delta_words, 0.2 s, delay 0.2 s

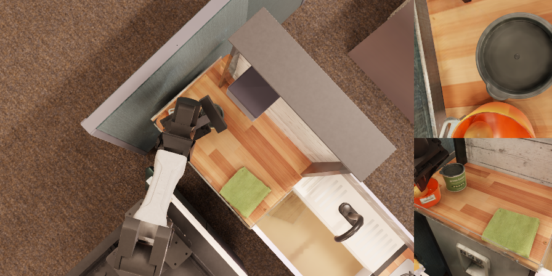R -81 1393 100, 9 93 35, 52 25 -82, 39. Camera 1449, 0 100 5, 100 0 0

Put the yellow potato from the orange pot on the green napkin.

R right 2 down 12 away 4 tipaway 0 open 1
